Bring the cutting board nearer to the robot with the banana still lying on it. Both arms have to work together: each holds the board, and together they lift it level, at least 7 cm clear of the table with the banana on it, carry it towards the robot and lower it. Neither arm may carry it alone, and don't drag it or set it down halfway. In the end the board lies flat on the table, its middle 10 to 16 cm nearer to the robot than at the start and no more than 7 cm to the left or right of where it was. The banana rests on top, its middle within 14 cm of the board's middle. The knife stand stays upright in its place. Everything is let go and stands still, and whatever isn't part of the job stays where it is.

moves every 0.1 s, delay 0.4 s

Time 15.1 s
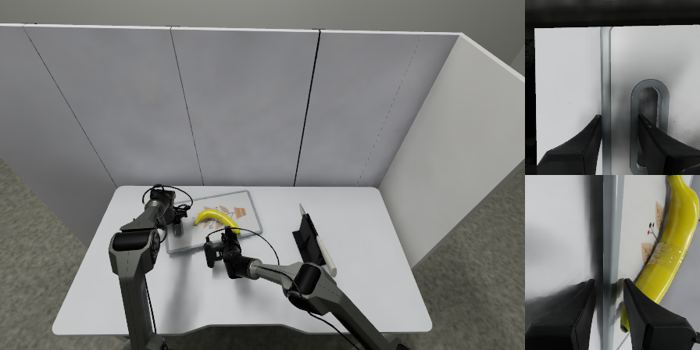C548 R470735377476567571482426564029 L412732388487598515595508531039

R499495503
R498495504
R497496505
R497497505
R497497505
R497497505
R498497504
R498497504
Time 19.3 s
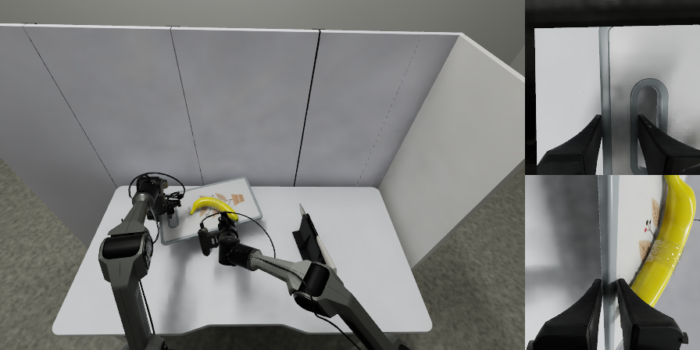C548 R470713378481567572478426563016 L412715387494599515594501533039

hold
R499499492 L500499492
R499498484 L500498484
R499499470 L499499470
R498500461 L498501460
R498502468 L498502466
R498503466 L498504464
R498504463 L498504461
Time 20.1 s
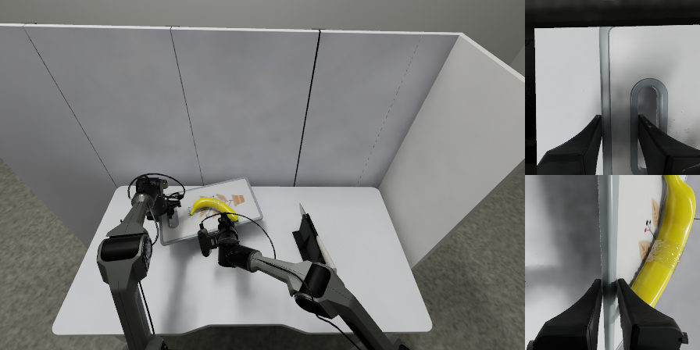C548 R470712376482567572479426564016 L412714386493598517595501532039

R498504465 L498505462
R498507463 L498508460
R498510460 L499511457
R499510465 L499512462
R499523473 L500523470
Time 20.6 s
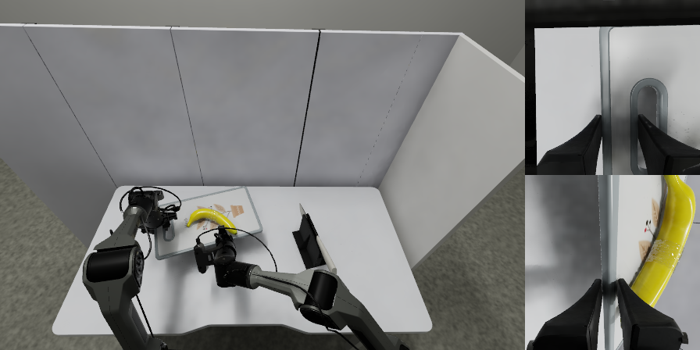C548 R470711361482567572479426564016 L412713372493598518595501531039

R499534481 L500534478
R499535487 L499535483
R498541492499498503490 L499535488497498503490
R499546496498498505490 L499535491495497505490
R499545498497498505490 L500533493495497505490
